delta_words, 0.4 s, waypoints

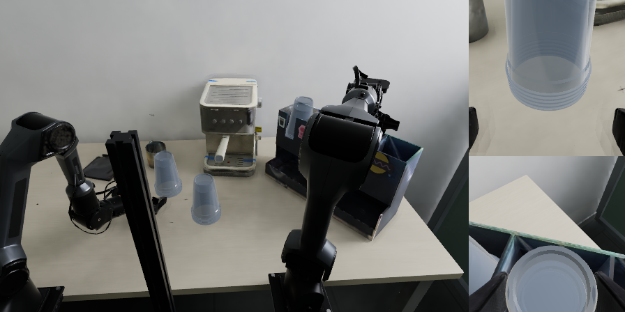R 360 387 718, 42 65 63, 83 0 -55, 63. L -268 626 697, 42 42 80, 88 0 -47, 99. Camera 664, 0 56 83, 100 0 0

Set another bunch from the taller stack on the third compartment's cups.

R down 4 tipaway 0 close 40 L right 1 up 6 away 2 tipaway 1 open 1
